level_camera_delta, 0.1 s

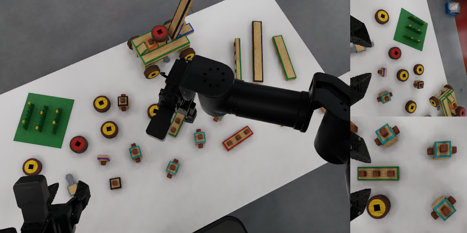R 5 942 311, 0 100 1, -91 -1 42, 48. L -248 801 92, -6 79 61, 100 0 10, 48. Camera 1004, 0 95 31, 100 0 0

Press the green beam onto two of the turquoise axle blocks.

R504529497499500500499 L500500500500500500499
